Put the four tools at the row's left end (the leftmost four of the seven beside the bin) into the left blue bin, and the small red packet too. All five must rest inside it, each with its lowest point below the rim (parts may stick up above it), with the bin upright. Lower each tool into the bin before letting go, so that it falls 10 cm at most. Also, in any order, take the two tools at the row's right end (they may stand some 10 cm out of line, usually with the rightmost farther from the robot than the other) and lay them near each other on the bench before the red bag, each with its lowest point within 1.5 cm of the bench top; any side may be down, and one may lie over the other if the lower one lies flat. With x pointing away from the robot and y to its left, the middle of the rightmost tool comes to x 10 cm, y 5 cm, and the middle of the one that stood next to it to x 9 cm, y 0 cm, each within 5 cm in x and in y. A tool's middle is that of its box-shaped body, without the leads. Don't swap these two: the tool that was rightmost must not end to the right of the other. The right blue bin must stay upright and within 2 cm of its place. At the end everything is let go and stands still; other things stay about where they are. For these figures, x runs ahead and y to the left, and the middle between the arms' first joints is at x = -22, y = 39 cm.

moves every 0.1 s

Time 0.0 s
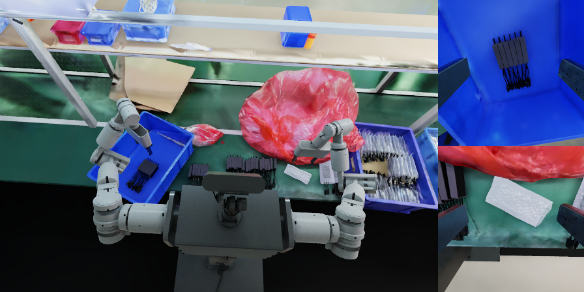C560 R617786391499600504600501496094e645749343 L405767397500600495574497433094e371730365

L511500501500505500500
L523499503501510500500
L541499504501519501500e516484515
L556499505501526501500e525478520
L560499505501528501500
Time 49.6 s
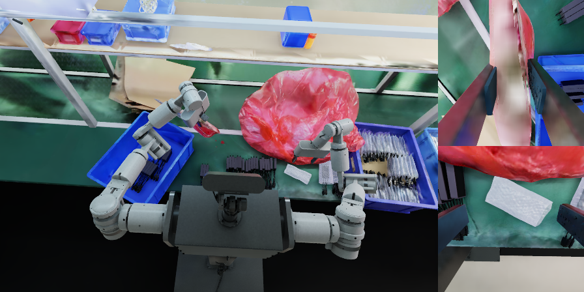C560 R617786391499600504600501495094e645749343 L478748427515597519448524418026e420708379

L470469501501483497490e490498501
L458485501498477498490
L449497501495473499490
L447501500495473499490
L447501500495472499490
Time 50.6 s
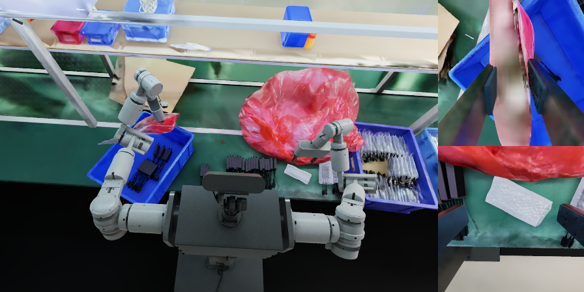C560 R617786391499600504600501495094e645749343 L425742427502599511545509411026e398710378

L447500500494472499490
L449501500495472499490e471490495
L450502500495472499490e470488494
L457509500495473499490
L464517500495474499490
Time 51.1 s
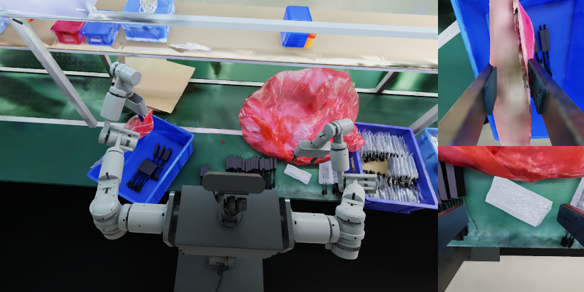C560 R617786391499600504600501495094e645749343 L400744427500600503582502442025e386707376

L473536500497485500490
L480552500500497500490
L489560499
L497561499e488537487
L500557498e491531487
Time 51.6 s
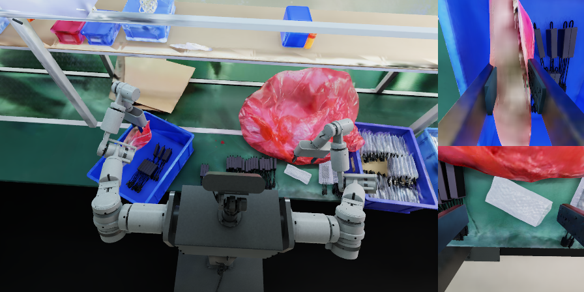C560 R617786391499600504600501495094e645749343 L392773428501600501588500453025e379725370

L499552498
L500538499
L500526499
L500518500
L500515500
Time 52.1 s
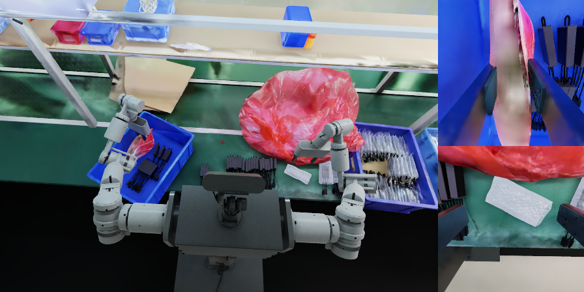C560 R617786391499600504600501495094e645749343 L392790427501600501589500454025e378734366

L500508500
hold
hold
hold
L500500500500500500540
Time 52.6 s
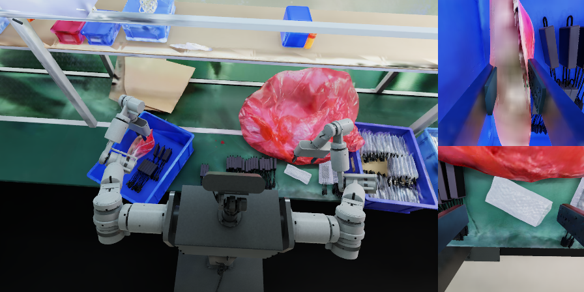C560 R617786391499600504600501495094e645749343 L392791427501600501589500454025e378735366

L500500500500500500540
L500500500499500500533
L500500500500500500520
L500500500500500500506
hold
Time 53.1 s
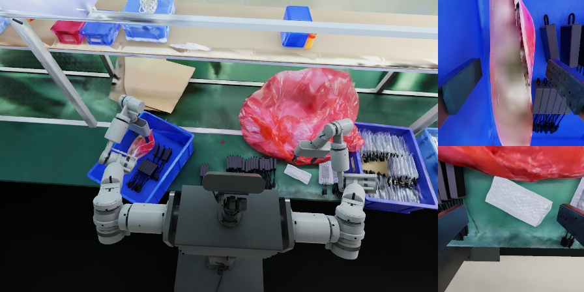C560 R617786391499600504600501495094e645749343 L391791427500600500589500454068e378735366

hold
hold
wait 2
L500491500
L500482500
L500466501
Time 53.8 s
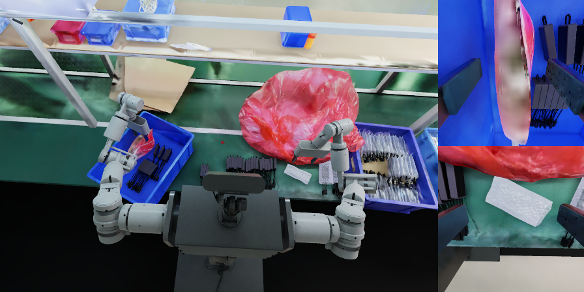C560 R617786391499600504600501495094e645749343 L391786427500600500589500454068e378731367

L500453501
L501454501
L501458501
L500470501
L500481501
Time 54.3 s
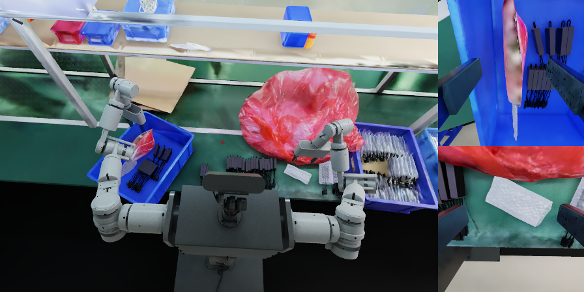C560 R617786391499600504600501495094e645749343 L391765428500600500589500454068e379720372

L500492500
L501498500
hold
hold
hold
R495502498500494500492
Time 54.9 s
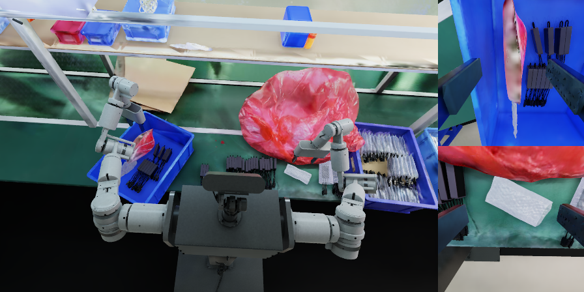C560 R617787391499600504600501497092e645748343 L391764428500600500589500454068e379718372

R490504497500488500492
R482507495499480499500
R476509493499473499500e505490503
R474510494500471499500e507488503
R476511495500470499500
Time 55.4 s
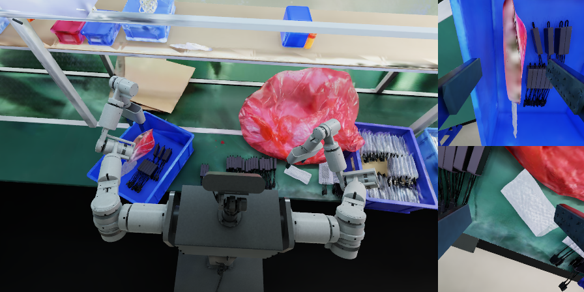C560 R606791388499600503591500542087e645746344 L391764428500600500589500454068e379718372

R476514497499470499500
R477515498499470499500
R478516500499470499500e494495506
R479518502499470499500e493495507
R482518504500473499500
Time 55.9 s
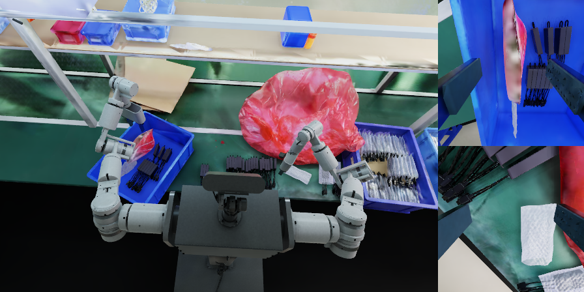C560 R594799388500600500556500583087e641745346 L391764428500600500589500454068e379718372

R484517504500476499500
R489512503500483499500
R493508503500490500500
R497504502500495500500
hold
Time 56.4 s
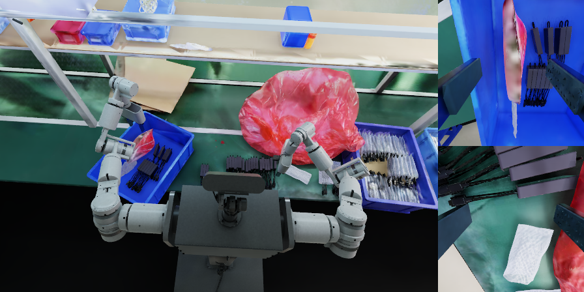C560 R589805389500600500530500595087e638745348 L391764428500600500589500454068e379718372

hold
hold
R501507503
R501515507
R500516506
R500515503
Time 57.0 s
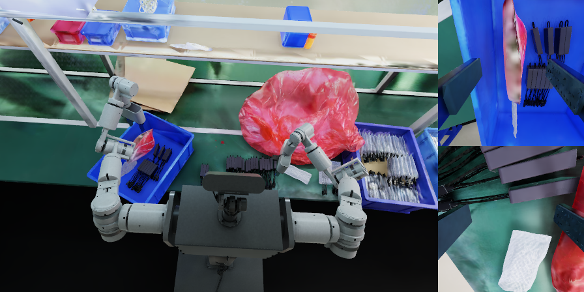C560 R589810392501600501530499595087e637747347 L391764428500600500589500454068e379718372

R500513502
R500512501
R501509505
R501505509
R501502511
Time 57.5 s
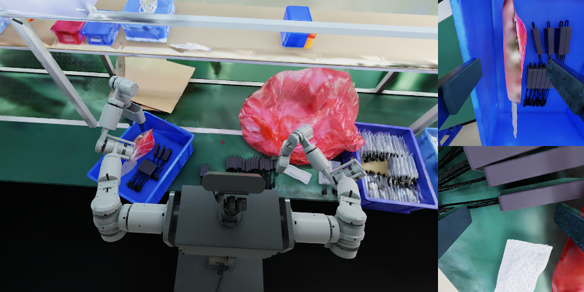C560 R589815394501600500530500595087e636748347 L391764428500600500589500454068e379718372

R501500512
R501500512
R501500511
R500500506
R500500502
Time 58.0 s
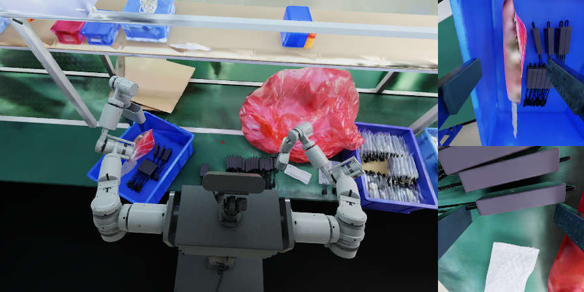C560 R590816399501600500530500595087e634746349 L391764428500600500589500454068e379718372

hold
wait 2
R499499502499497499500
R498499504499494499500
R495500504500492500500
R493500502500491500500
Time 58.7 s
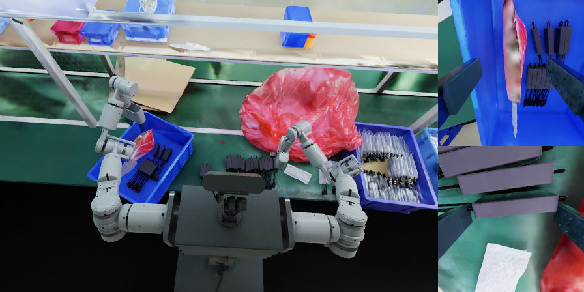C560 R588816400501600499521500598087e632745350 L391764428500600500589500454068e379718372

R493500501500493500500
R494500501500494500500
R497500501500497500500
hold
hold
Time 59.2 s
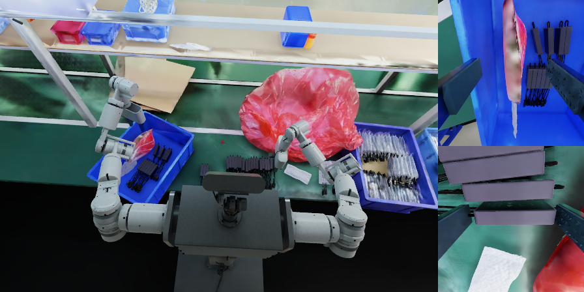C560 R586816401501600499514500599087e631745351 L391764428500600500589500454068e379718372

hold
R500500500500500500474
R500500500500500500474
R500500500500500500484
R500500500500500500487
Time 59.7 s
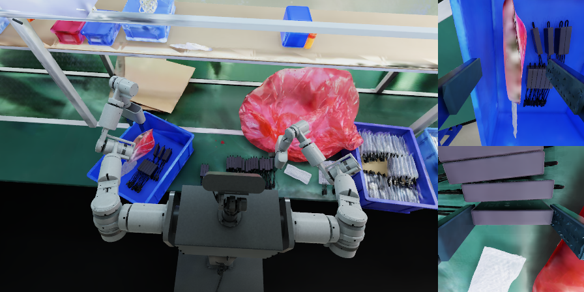C560 R586816401501600499514500599074e631745351 L391764428500600500589500454068e379718372

R500500500500500500487
R500500500500500500487
R502494495
R505488490
R509487474500498500490
R511487460500497501490
R515492454500496500490
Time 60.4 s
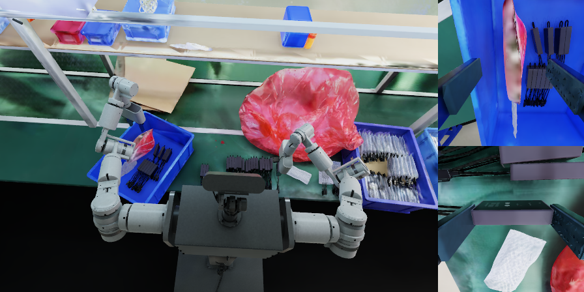C560 R590809388501600501511499599074e640746346 L391764428500600500589500454068e379718372

R517496451500496500490
R517499455500496500490
R518503460500496500490
R512510476
R505516490
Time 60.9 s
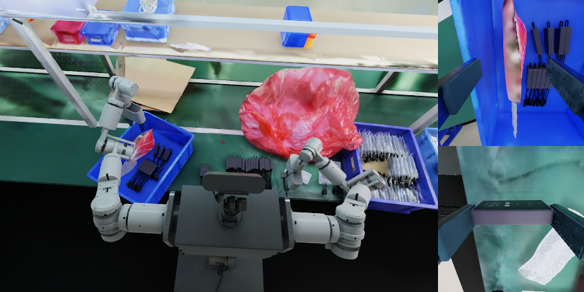C560 R597811369500600500505500600074e653748335 L391764428500600500589500454068e379718372

R502514496e507497496
R501510499e506494499
R500504500
R500501500
hold
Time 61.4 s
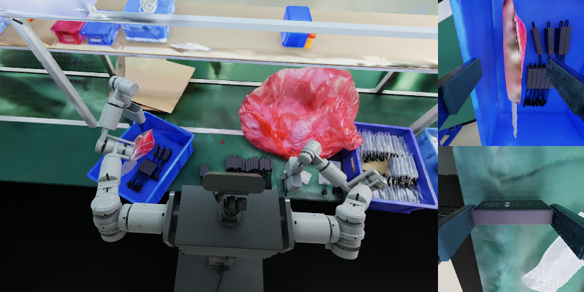C560 R597815368500600500505500600074e655747334 L391764428500600500589500454068e379718372

hold
R500500500500500500514
R500500500500500500513
R500500500500500500506
hold
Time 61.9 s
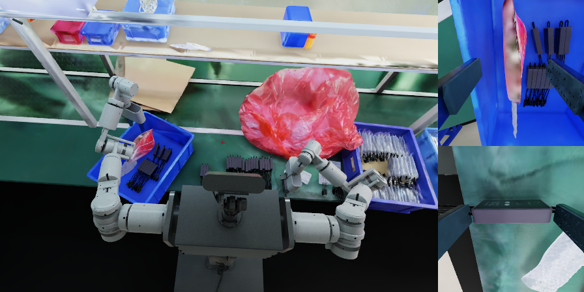C560 R597815368500600500505500600087e654747335 L391764428500600500589500454068e379718372

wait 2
R500490500
R500480500
R493476516
R485475531501501500500
R478485543501502500500
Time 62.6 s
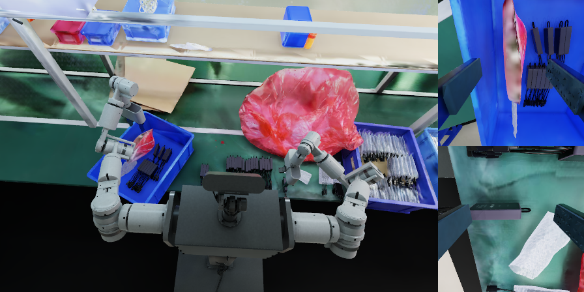C560 R593805377501600500506500600087e649743342 L391764428500600500589500454068e379718372

R475496550500502500500e464490530
R475498547500502500500e465489527
R477499542500502500500
R484499529
R490499518
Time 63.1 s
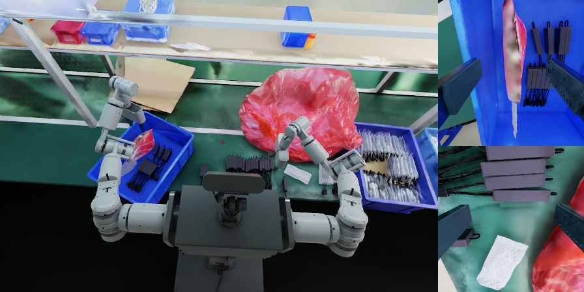C560 R583805398501600500510500600087e633739354 L391764428500600500589500454068e379718372

R495499509
R498499502
hold
hold
R500507502
R501514503
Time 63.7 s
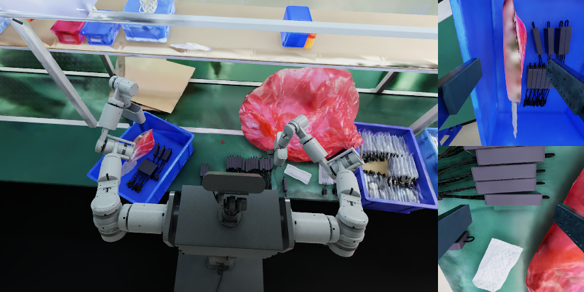C560 R582806400501600501510499600087e631739355 L391764428500600500589500454068e379718372

R500515502
R500514502
R500512501
R500511500
R500510500
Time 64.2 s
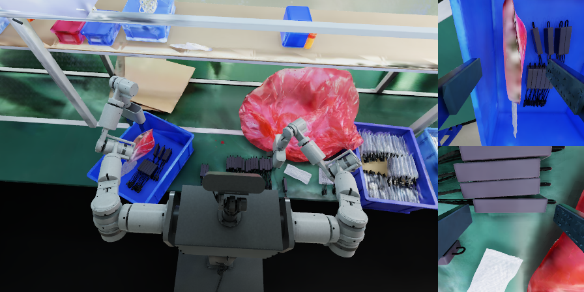C560 R582813401501600501510499600087e631741353 L391764428500600500589500454068e379718372

R500509500
R500505500
hold
hold
hold
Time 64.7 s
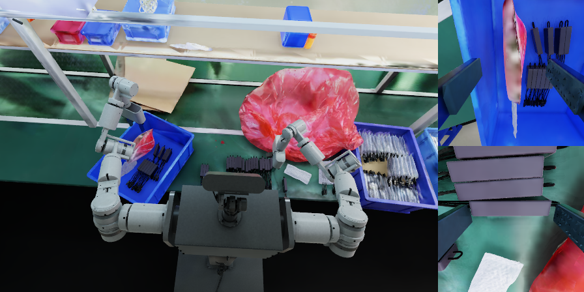C560 R582815401501600500510499600087e630742353 L391764428500600500589500454068e379718372

R500500500500500500474
R500500500500500500474
R499500500500500500484
R500500500500500500487
R500500500500500500487
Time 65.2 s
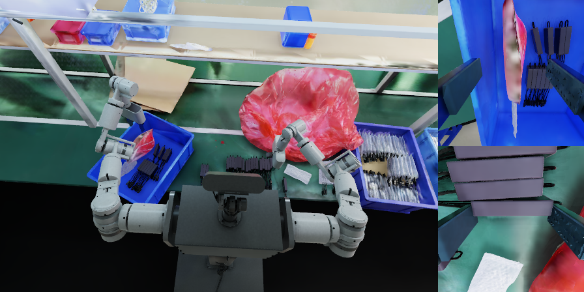C560 R582815401501600500509499600074e630742353 L391764428500600500589500454068e379718372

R500500500500500500487
R502491495
R504482490
R511477472
R517474457500499500490
R524477451
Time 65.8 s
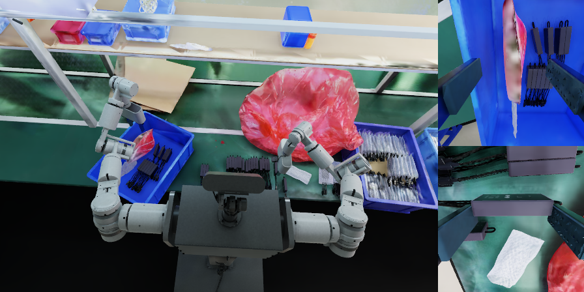C560 R587804387501600501509499600074e642741348 L391764428500600500589500454068e379718372

R527480450500498500490
R539489459
R551496467500498499490
R546512475
R537526481
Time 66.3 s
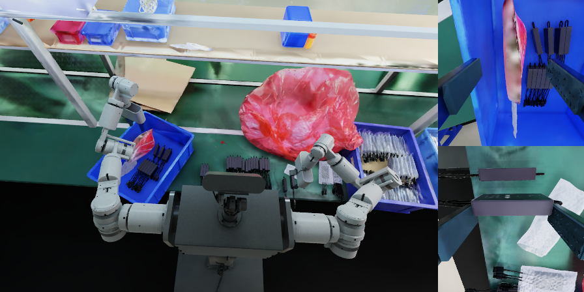C560 R608803368501600501506499600074e663738333 L391764428500600500589500454068e379718372

R520529489e520497477
R505529497e506501490
R500520500
R500513499
R500506500
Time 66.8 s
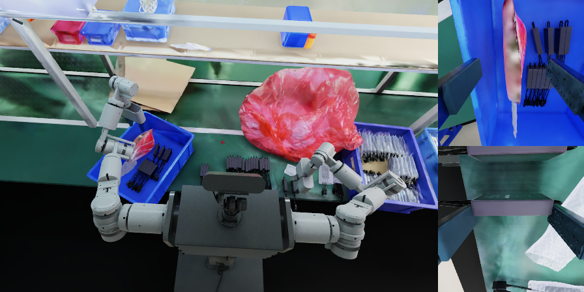C560 R611814366501600501506499600074e667739327 L391764428500600500589500454068e379718372

hold
hold
hold
R501500500500500500521
R500500500500500500521
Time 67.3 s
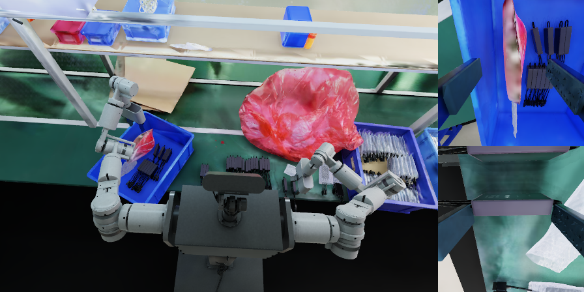C560 R611815366501600501506499600088e667739327 L391764428500600500589500454068e379718372

R500500500500499500513
hold
hold
hold
R500493500
R500486500
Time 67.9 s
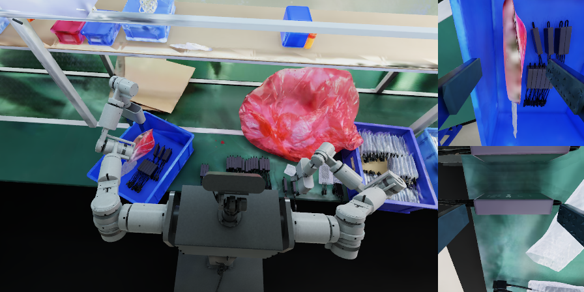C560 R611814366501600500505500600094e667739327 L391764428500600500589500454068e379718372

R498474502
R497464504
R494466507e498480516
R491471510e495481518
R493480509
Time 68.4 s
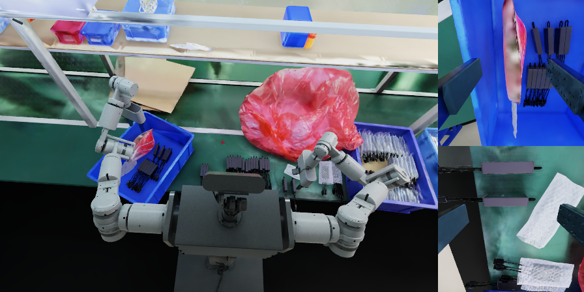C560 R608797369501600501505499600094e666730335 L391764428500600500589500454068e379718372

R496488505
R498494502
hold
hold
hold
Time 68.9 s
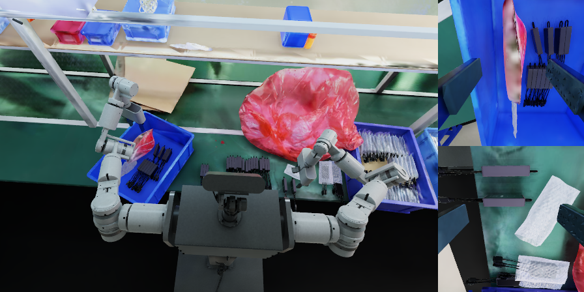C560 R608795370501600501505499600094e665729337 L391764428500600500589500454068e379718372

hold
hold
hold
hold
hold
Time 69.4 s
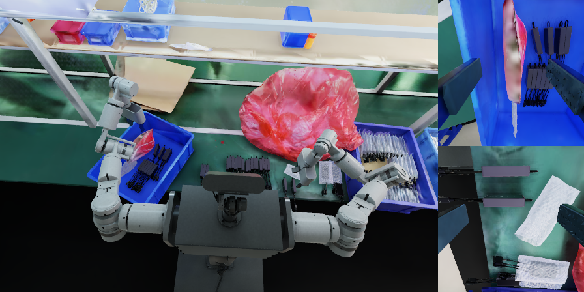C560 R608795370501600501505499600094e665729337 L391764428500600500589500454068e379718372

hold
hold
hold
hold
hold
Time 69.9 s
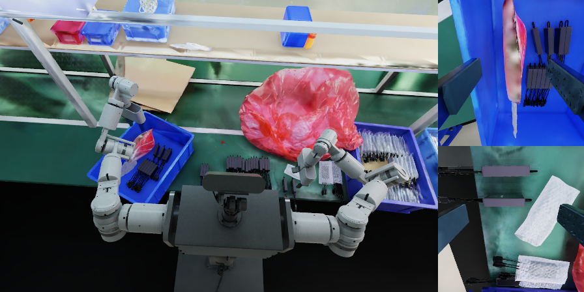C560 R608795370501600501505499600094e665729337 L391764428500600500589500454068e379718372

done
